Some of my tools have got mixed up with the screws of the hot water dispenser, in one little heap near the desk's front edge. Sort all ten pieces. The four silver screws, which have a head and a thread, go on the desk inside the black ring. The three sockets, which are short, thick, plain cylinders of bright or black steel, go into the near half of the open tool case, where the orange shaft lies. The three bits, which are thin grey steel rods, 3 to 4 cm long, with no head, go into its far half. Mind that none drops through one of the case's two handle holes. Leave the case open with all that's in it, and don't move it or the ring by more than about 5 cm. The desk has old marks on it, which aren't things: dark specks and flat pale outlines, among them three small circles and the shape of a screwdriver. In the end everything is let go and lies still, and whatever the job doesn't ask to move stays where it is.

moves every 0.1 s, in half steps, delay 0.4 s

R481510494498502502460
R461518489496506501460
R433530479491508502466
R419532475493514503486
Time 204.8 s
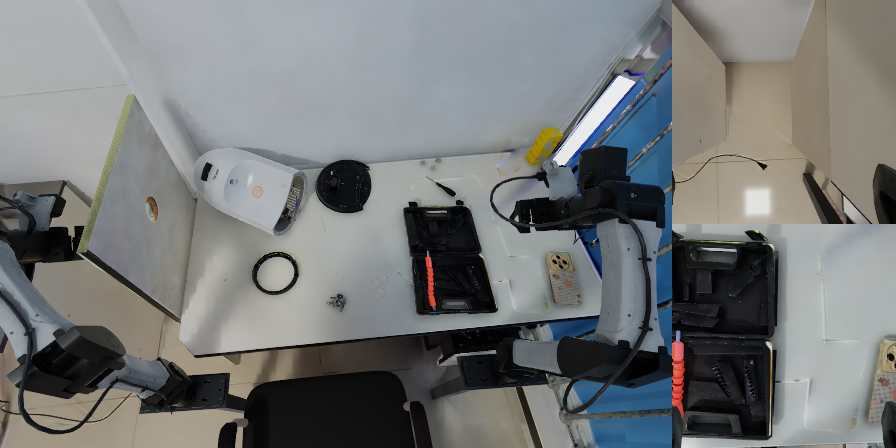C559 R609667353495590544600501508098 L356665336499588547600497507098

R402536469493520503493
R390544467493526505500
R380552467493530505500
R378556467491536504500
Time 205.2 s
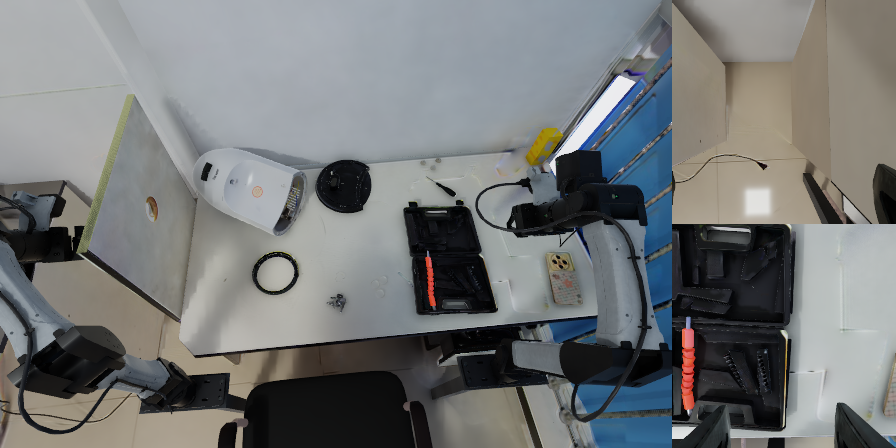C559 R600672351494592538599502510049 L356665336499588547600497507098

R373558470491538504500
R370562476489540504500
R366568475489542504500
R365568473489540504500
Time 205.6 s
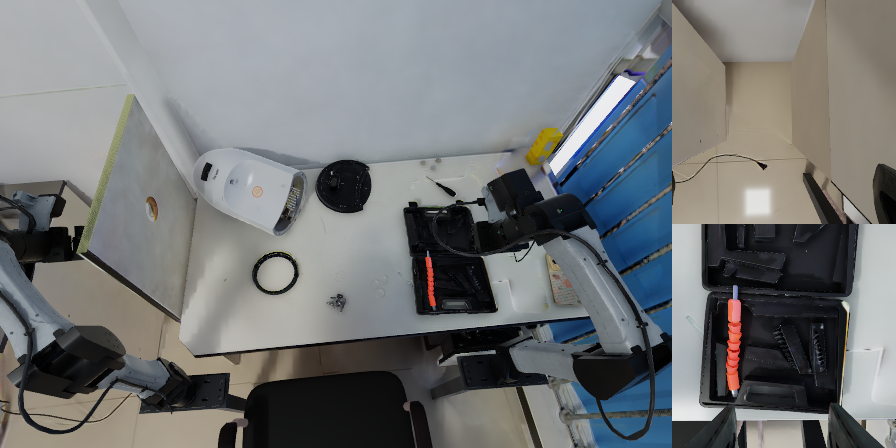C559 R577682342495596528600503509045 L356665336499588547600497507098

R363568470489540504500
R361564472489538504500
R354558475491536506500
R349556470488534508500
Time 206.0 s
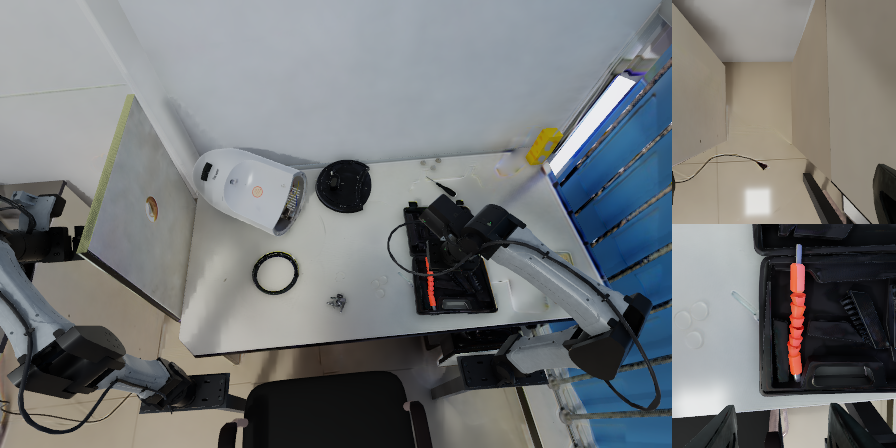C559 R557692336498598520600502500045 L356665336499588547600497507098

R356558467488532508500
R364562464486530508500
R382558466487528506500
R396554470487526504500
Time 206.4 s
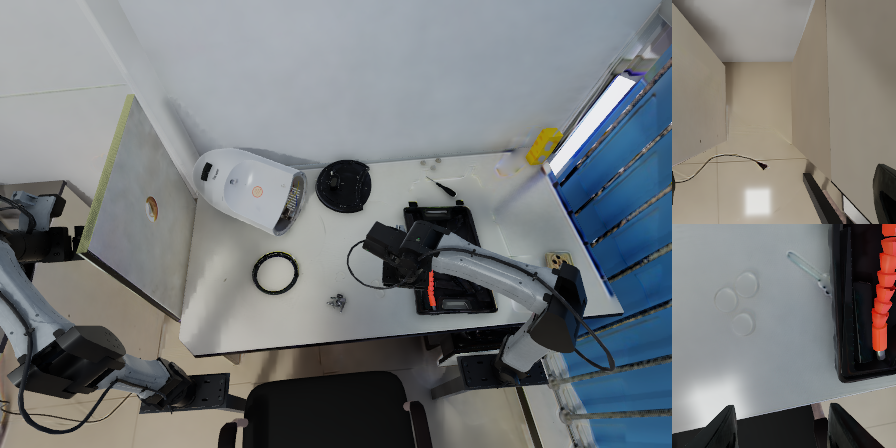C559 R532706329503599512599499486045 L356665336499588547600497507098

R413544474487524502500
R428540474490520500500
R447532478490518498500
R463526479493516497500
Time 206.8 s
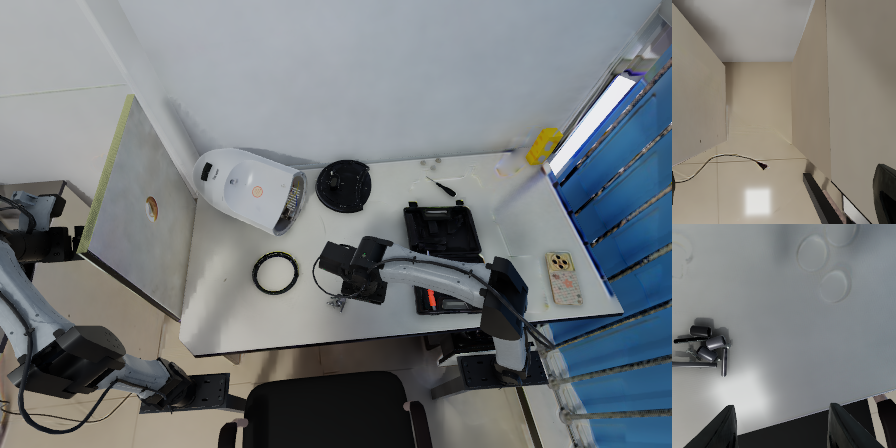C559 R511717324502600505597500475045 L356665336499588547600497507098

R483516485493512495500
R498508487495508495500
R506504491497506493500
R508502491497504493500
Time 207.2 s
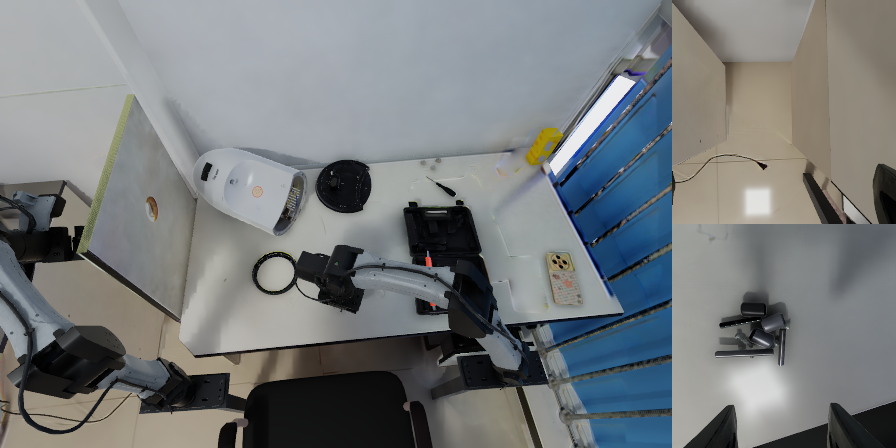C559 R500722322500600502595501469045 L356665336499588547600497507098

R507502493497502493500
R507502493497502493500
R505504493
R505506495
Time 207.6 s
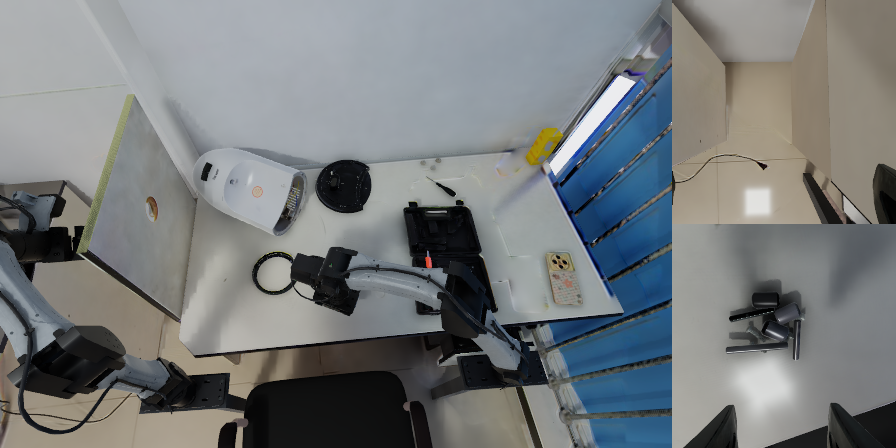C559 R498723321499600501594501465045 L356665336499588547600497507098

R503504496
hold
hold
hold
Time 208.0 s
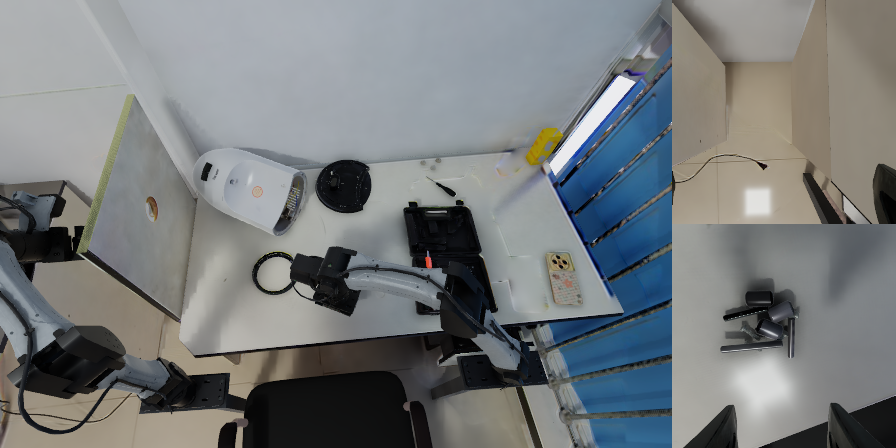C559 R499724321502600500593498464045 L356665336499588547600497507098

hold
hold
R502510500500500502467
R506522501500500502467
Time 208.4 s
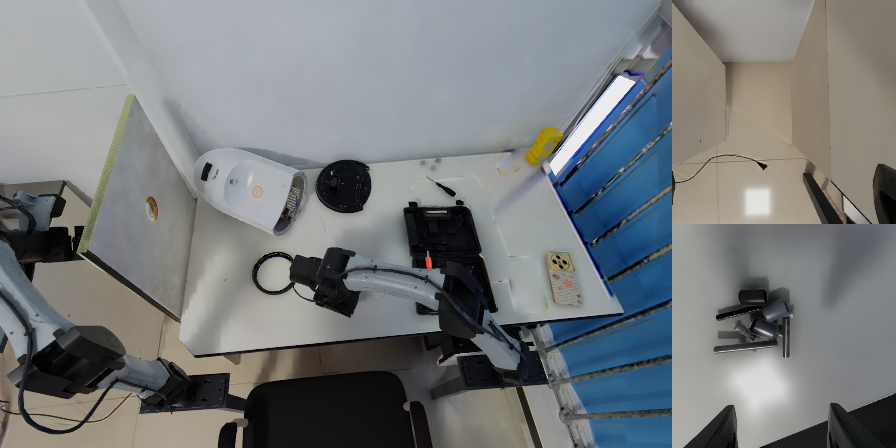C559 R499724320502600499593498464045 L356665336499588547600497507098

R508530501500500502483
R507530503
R499512506503500507500
R495500507503498507500
R493492507503498507500
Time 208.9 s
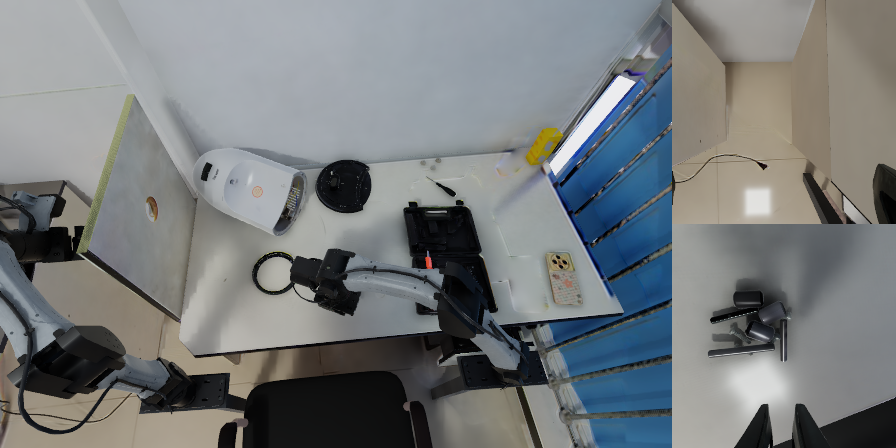C559 R500726320504600499593496464013 L356665336499588547600497507098

R495490507503500507500
R497490507503500507500
R497490507503500507500
R499490504
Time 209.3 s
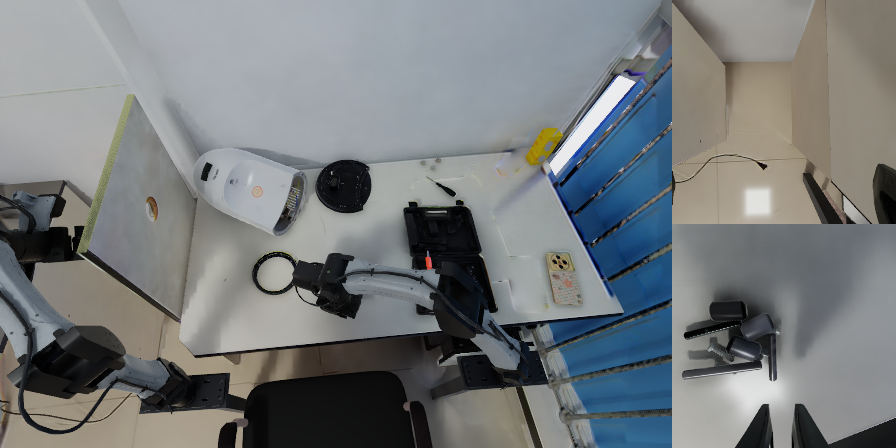C559 R501730320505600498593495464013 L356665336499588547600497507098

R500488502
R498486502
R498486502
R500490502
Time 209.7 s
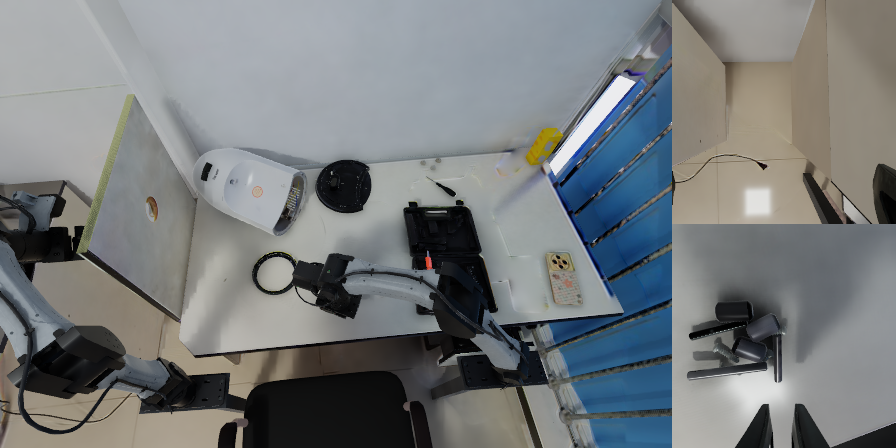C559 R500731320504600498593496464013 L356665336499588547600497507098

hold
hold
R502504500
R502504500
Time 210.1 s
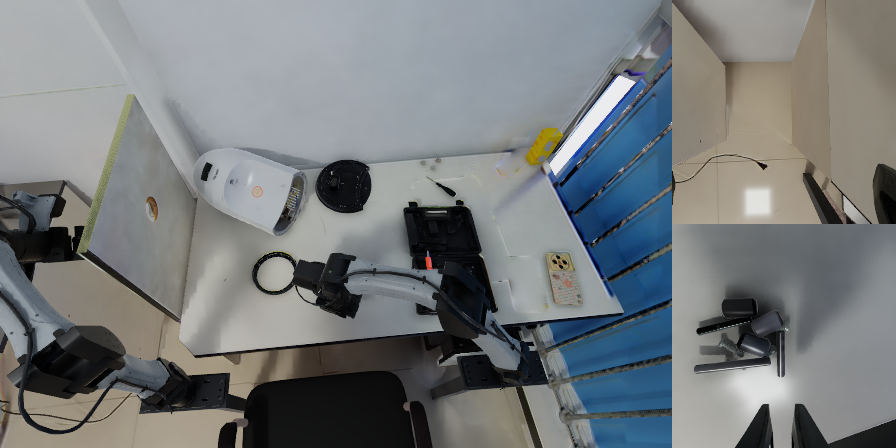C559 R500729320501600499593499464013 L356665336499588547600497507098

R502504500
R502504500
R502504500
R502504500
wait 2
R502516500
R502528502
R500528502
R495528503
R493528505
R493530505
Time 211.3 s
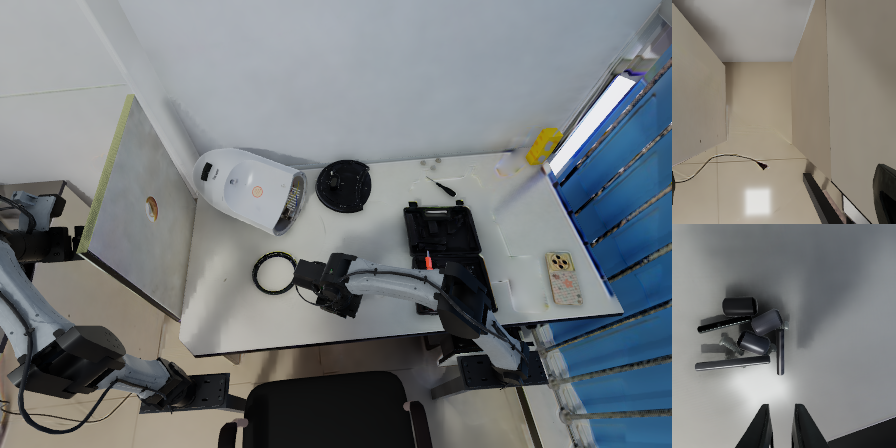C559 R501730320502600499593498464013 L356665336499588547600497507098

R495530505
R495530503
R497534504
R497534504
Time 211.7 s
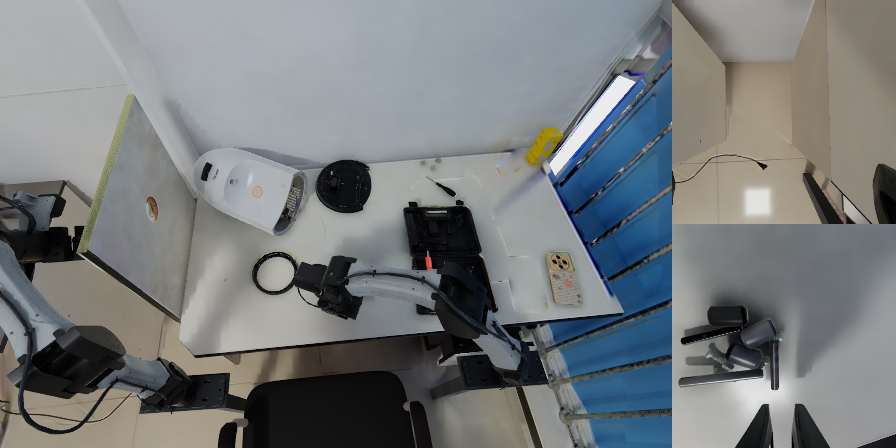C559 R501733320502600499593498464013 L356665336499588547600497507098

R495530503
R497526504
R497524504
R500524502
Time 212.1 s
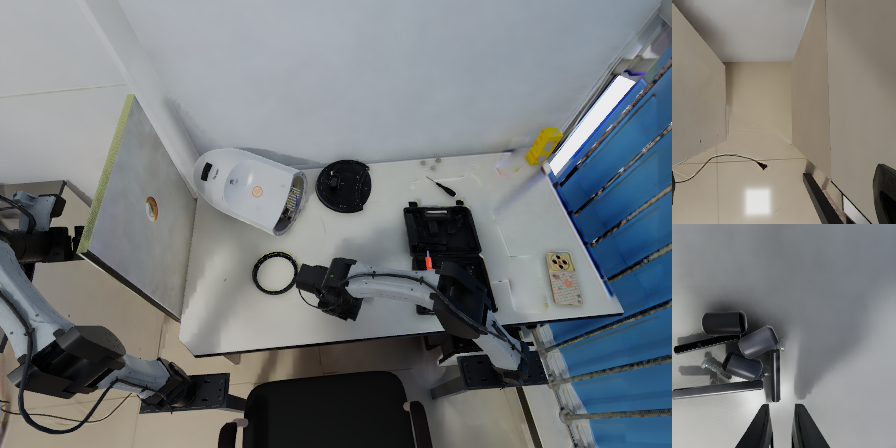C559 R500734320501600500593499465013 L356665336499588547600497507098

R500524502
R500524502
R502522502
R502514502
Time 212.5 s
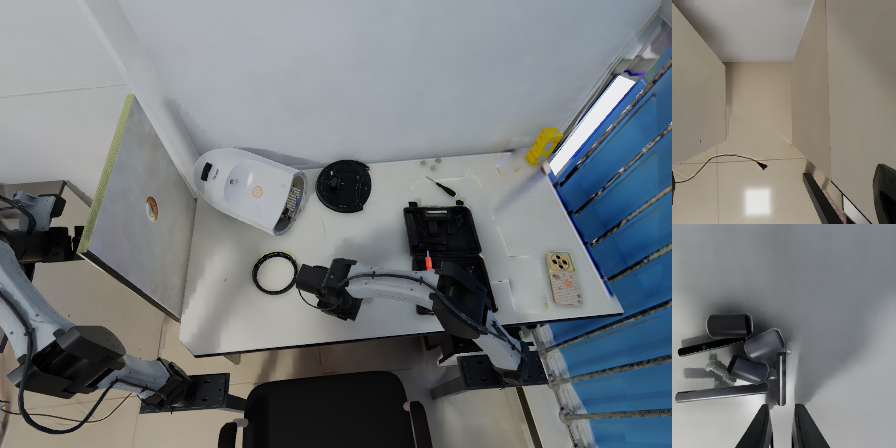C559 R500735320500600500593500465013 L356665336499588547600497507098

R500510502
R500510502
R500510502
R500510502
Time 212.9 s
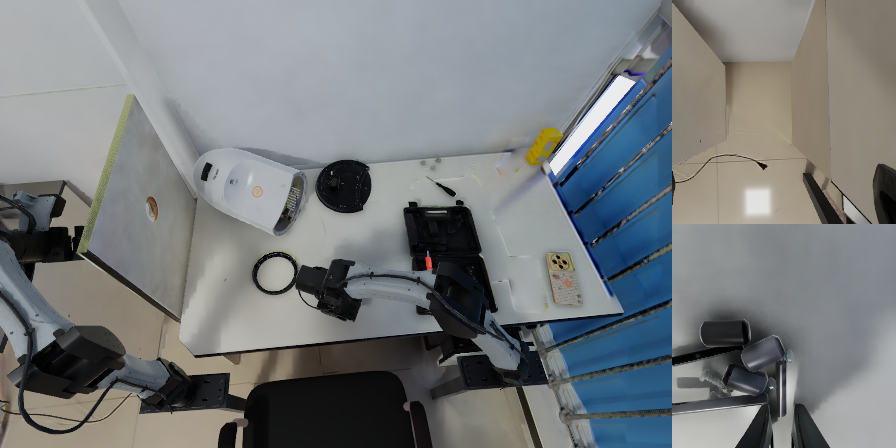C559 R500736320501600499593499465012 L356665336499588547600497507098

R500510502
R502510502
R502510500
R502510500
R502510500
R502510500
R502504500500500498495
R504500501500500498495
R504500501501500496495
R506500499499500496495
R508500500
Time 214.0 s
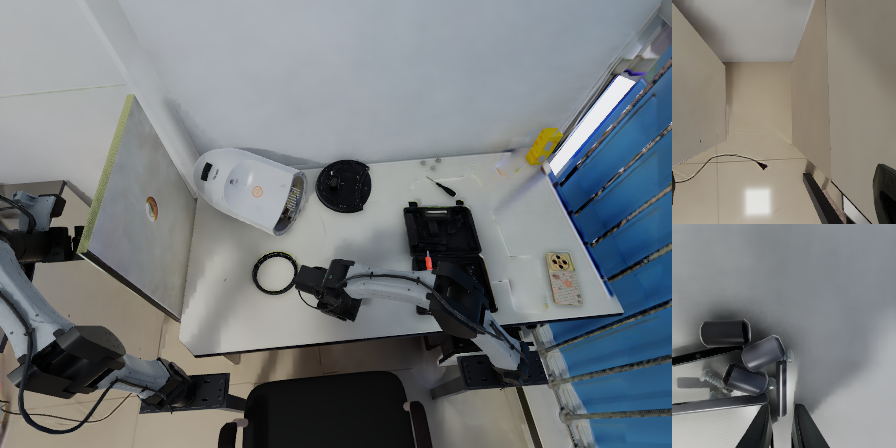C559 R500736320500600500593500465009 L356665336499588547600497507098

R509500498
R509500498
R508500500501500496508
R508500500
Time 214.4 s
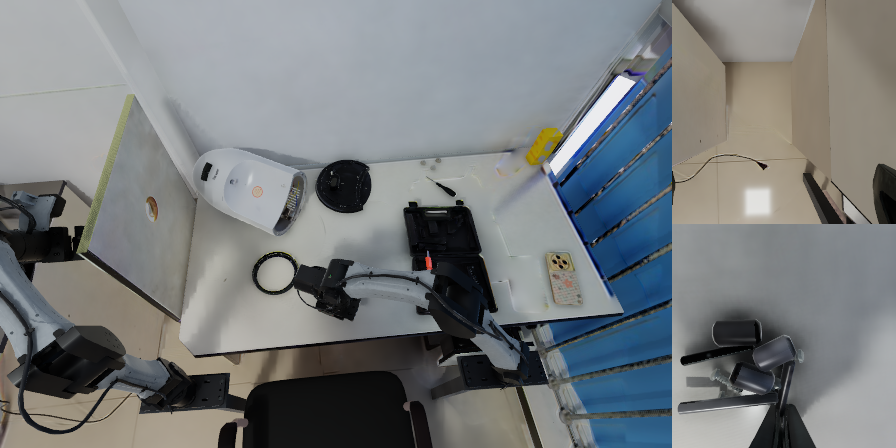C559 R499736320500600500593500465004 L356665336499588547600497507098

R508500500
R506500499
R506500499
R506500499
R506500499
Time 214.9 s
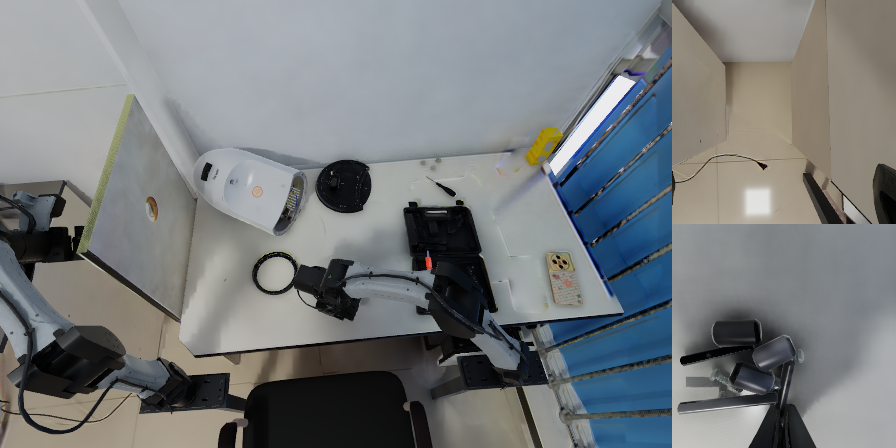C559 R499736320500600500594500465004 L356665336499588547600497507098

R506500499
R506500499
R504500499
R504500499
R502500498
R502500498
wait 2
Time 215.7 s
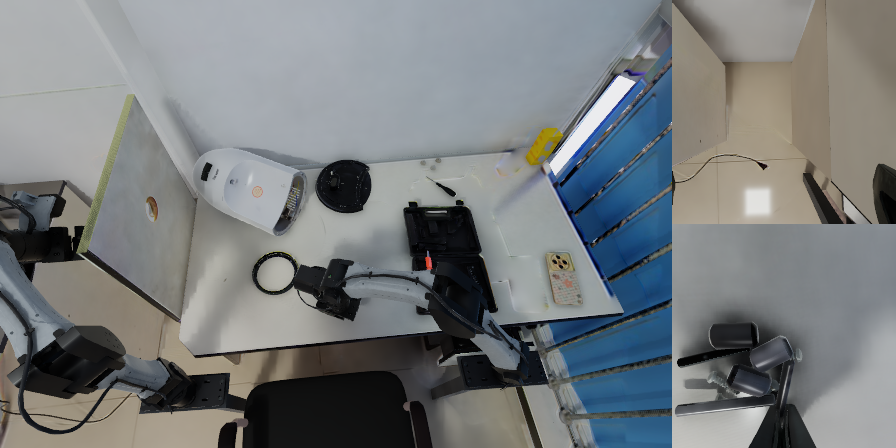C559 R500736320501600500593499465004 L356665336499588547600497507098

hold
R500478498
R500454498
R498416500498494502500
R486382501500488510500
R514366521502482513500
R552368536500478512500
R600394562500474512500
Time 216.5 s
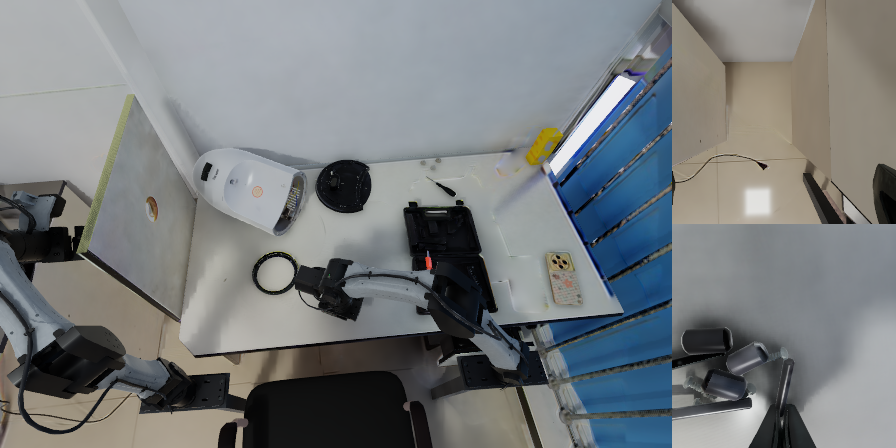C559 R502734320507600499593493465004 L356665336499588547600497507098

R624412578501472516500
R633436582503466517500
R618452585504460521500
R608460587508456524500
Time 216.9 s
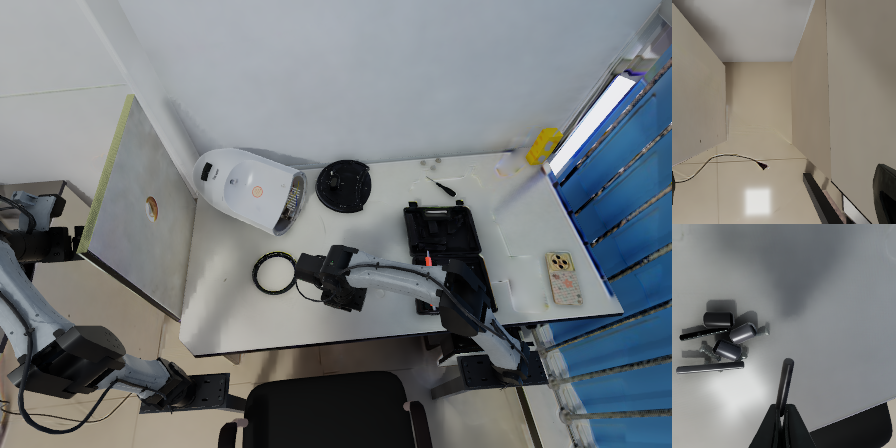C559 R507723323509600498596491472004 L356665336499588547600497507098

R603462593511454527500
R604462595513452527500
R606462599515452527500
R607462600516450525500
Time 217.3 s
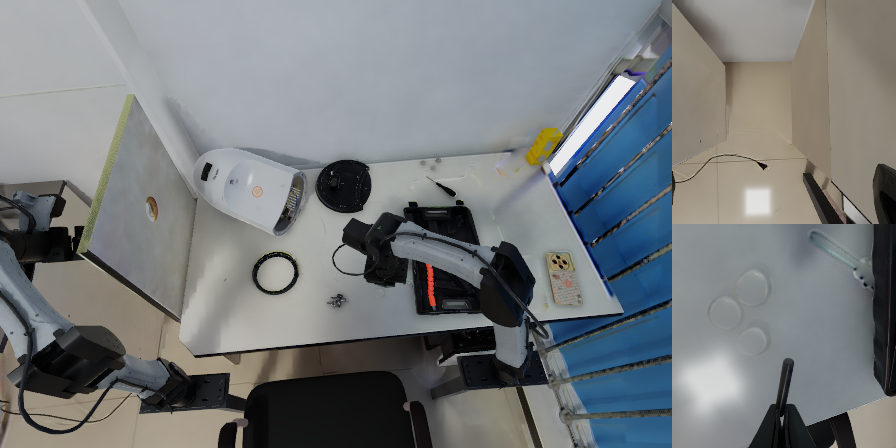C559 R537718337512599492598486484004 L356665336499588547600497507098

R611464600518450522500
R611466600519448520500
R613466601521448518500
R602478598521450518500
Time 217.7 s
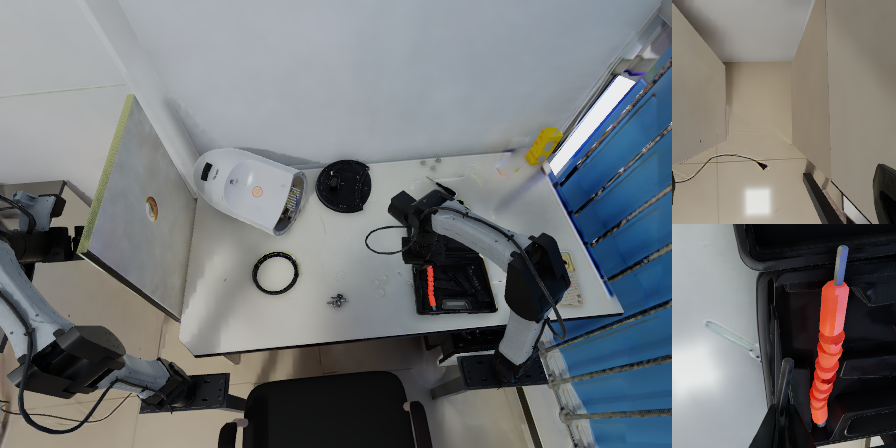C559 R557718348509599490599490497004 L356665336499588547600497507098

R591492599521452516500
R556528582520454514500
R526554566520456512500
R501558551522460512500
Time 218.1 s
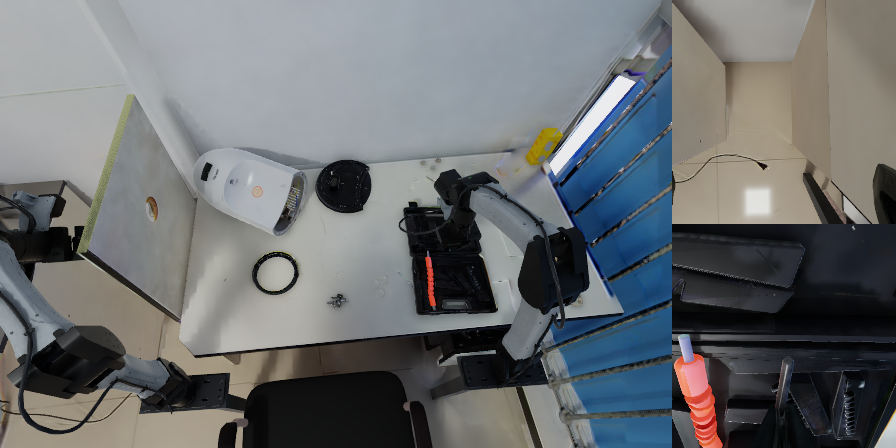C559 R583717361505599489599496515004 L356665336499588547600497507098

R486556544522466512500
R481538547524476513500
R481524549524486511500
R482508541522492510500
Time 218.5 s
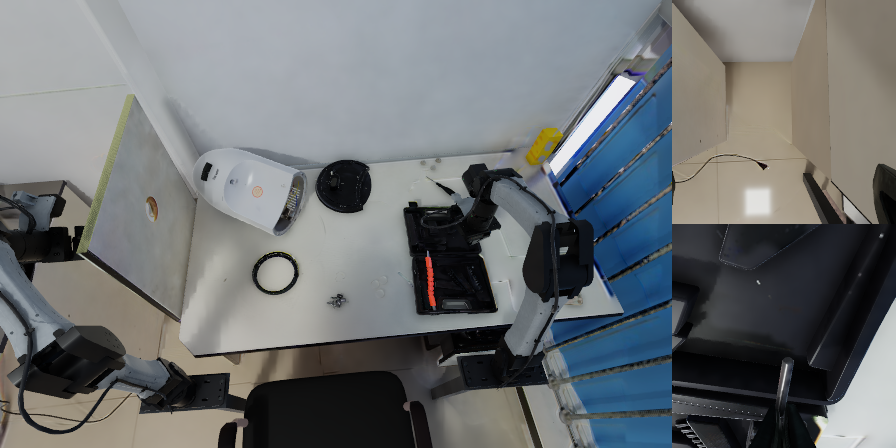C559 R593724366504599488595499530004 L356665336499588547600497507098

R482496539521496510500
R481488537521496510500
R482488533519498510500
R482488533519498510500
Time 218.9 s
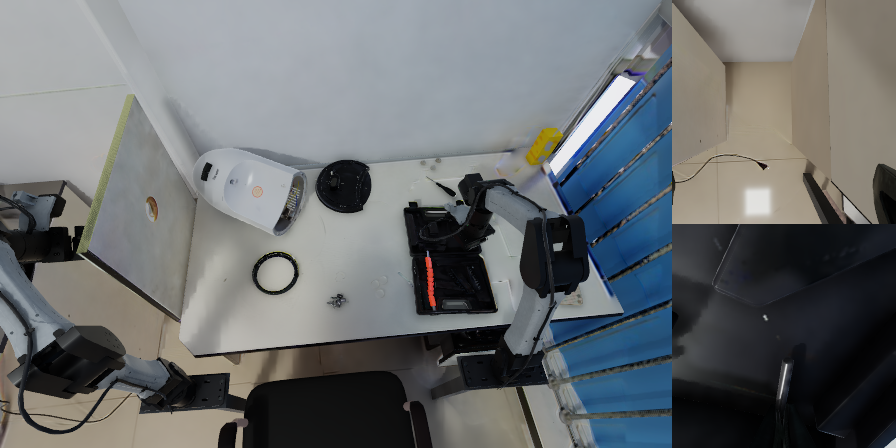C559 R593733367504599490591500540004 L356665336499588547600497507098

R482488533518498512500
R484488530517498509500
R487486524515498509500
R489486516511500506500
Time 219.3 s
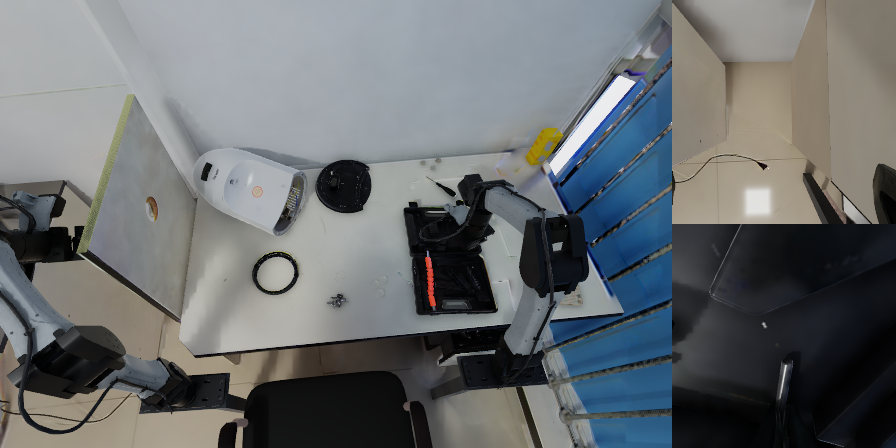C559 R593734368504599490591500541004 L356665336499588547600497507098

R494486509507500503500
R497486506
R500488502
R500492498
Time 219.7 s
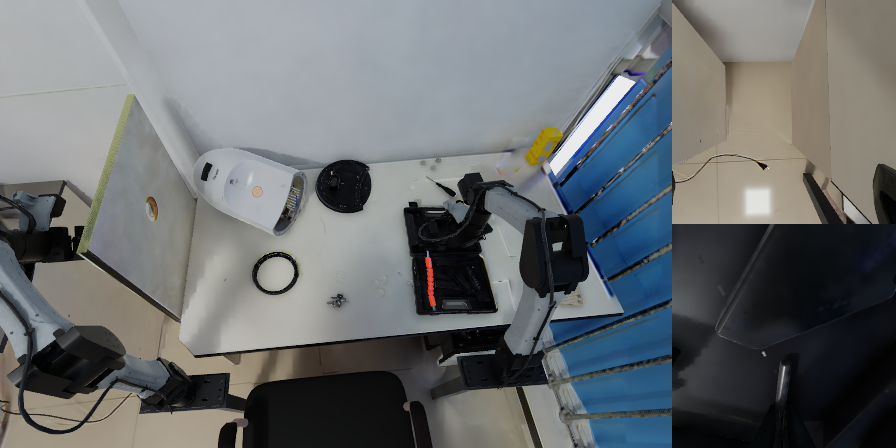C559 R592734371502600496591500542004 L356665336499588547600497507098

hold
hold
hold
hold
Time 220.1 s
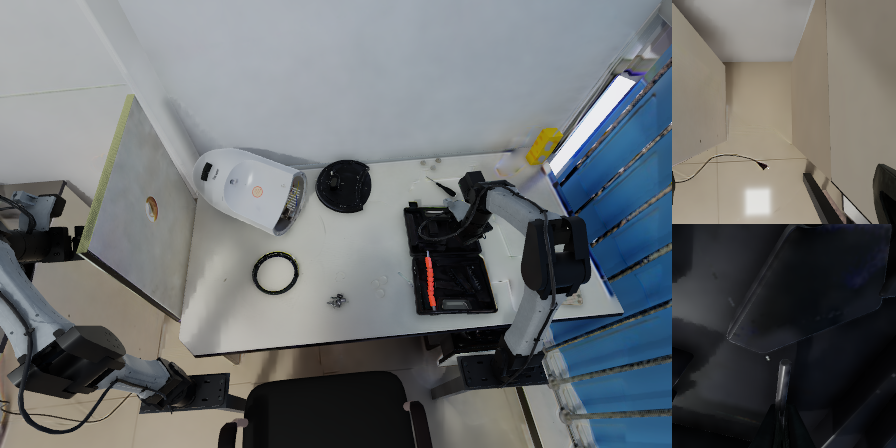C559 R591733372500600499591500542004 L356665336499588547600497507098

R500500498498500500514
R500500500498500500513
R500476500498500500507
R502452500
R494414499500494500500
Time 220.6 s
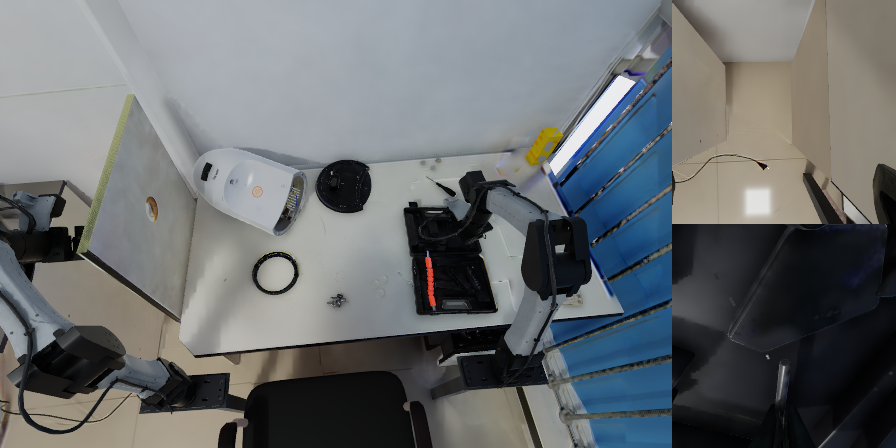C559 R591732372500600499591500542007 L356665336499588547600497507098

R486388497502488500500
R440400470500482500500
R397428444498476500500
R358472420492474499500
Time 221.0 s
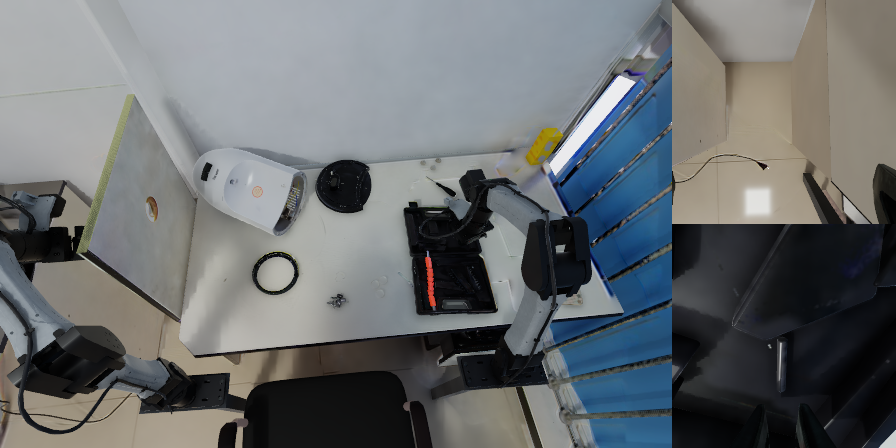C559 R591728372501600498591500542016 L356665336499588547600497507098

R349496417492476499500
R354510420493482497500
R358514422494484497500
R355512428496484497500
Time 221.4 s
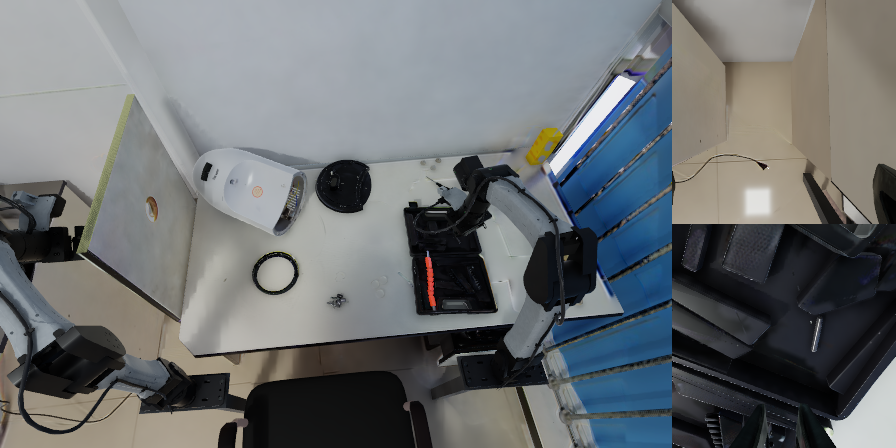C559 R577714367500600502584499555016 L356665336499588547600497507098

R352514432496482497500
R349518439496482497500
R349522439496482497500
R349524435497482495500
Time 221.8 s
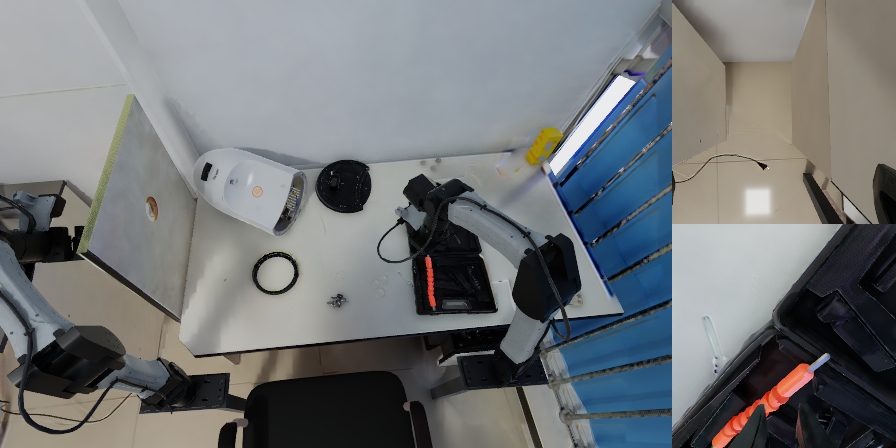C559 R555714355500600500575500567016 L356665336499588547600497507098

R350524433497480495500
R356524434497480495500
R365526436497480495500
R386538444497482493500
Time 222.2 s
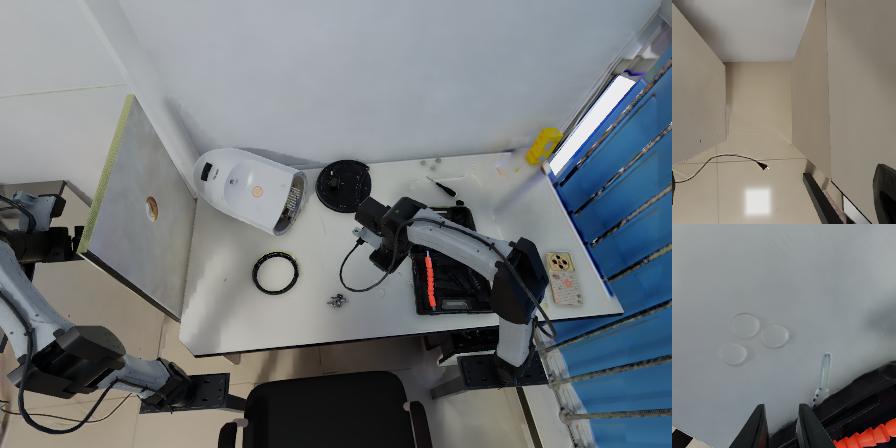C559 R525714343499600501561500579016 L356665336499588547600497507098

R402548449496480491500
R440572464496482489500
R468588476494482487500
R496588487495480485500
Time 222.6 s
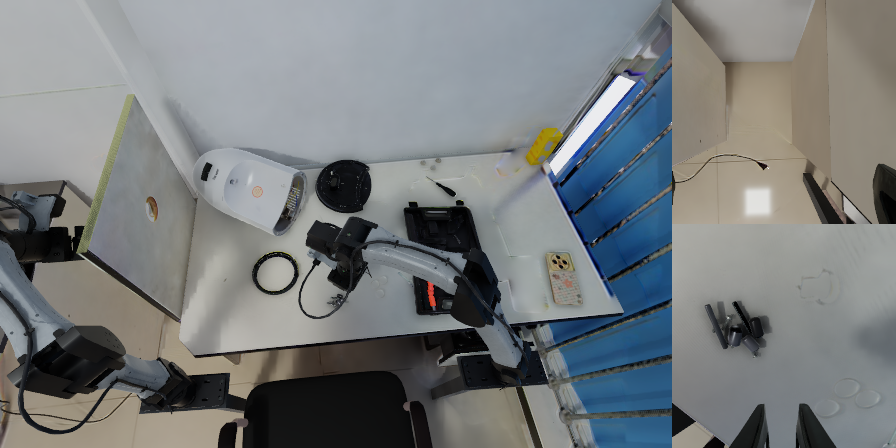C559 R500715332495600503549500587016 L356665336499588547600497507098

R499582496496480489500
R498568500498484491500
R496552501499490494500
R493540505498494498500
